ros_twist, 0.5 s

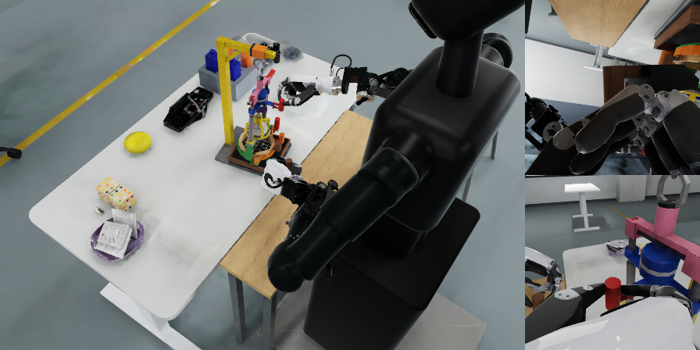R 433 -12 263, 23 96 -19, 97 -23 -2, 15, tips -15 126 190, -16 169 200, -26 128 150, -48 134 143, -69 139 137. L 317 87 164, 19 -95 -24, 95 24 -20, 19, tips 57 137 190, 60 178 201, 60 135 146, 80 139 136, 101 145 128. Camera -145 775 1143, 40 -48 -78, -77 -64 0

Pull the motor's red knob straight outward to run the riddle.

right_twist: {linear: {x: 0.003, y: 0.002, z: 0.000}, angular: {x: 0.00, y: 0.00, z: 0.00}}
right_gripper: {position: 0.000}
right_thumb: {thumb_x: 0.000, thumb_y: 0.000, thumb_z: 0.000}
right_index: {index_x: 0.000, index_y: 0.000, index_z: 0.000}
right_middle: {middle_x: 0.000, middle_y: 0.000, middle_z: 0.000}
right_ring: {ring_x: 0.000, ring_y: 0.000, ring_z: 0.000}
right_little: {little_x: 0.000, little_y: 0.000, little_z: 0.000}
left_twist: {linear: {x: 0.000, y: 0.000, z: 0.000}, angular: {x: 0.00, y: 0.00, z: 0.00}}
left_gripper: {position: 0.000}
left_thumb: {thumb_x: 0.000, thumb_y: 0.000, thumb_z: 0.000}
left_index: {index_x: 0.000, index_y: 0.000, index_z: 0.000}
left_middle: {middle_x: 0.000, middle_y: 0.000, middle_z: 0.000}
left_ring: {ring_x: 0.000, ring_y: 0.000, ring_z: 0.000}
left_little: {little_x: 0.000, little_y: 0.000, little_z: 0.000}
